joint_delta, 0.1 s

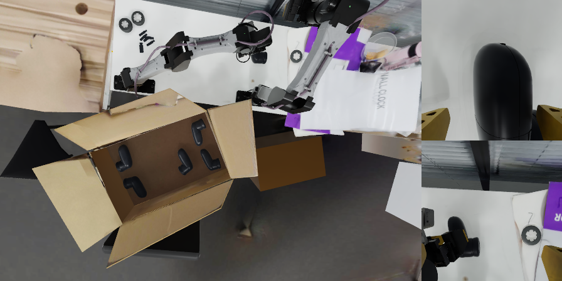R joints -13 77 96 -84 -6 -11, 274 -355 288, 45 1 -90, 0 -100 -1, 94. L joints -70 151 140 -53 -8 -87, 237 -251 35, 29 -36 -89, 26 -86 44, 71. Camera -115 -35 942, -13 -7 -99, 11 -99 6

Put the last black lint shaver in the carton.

L503525531504520498499
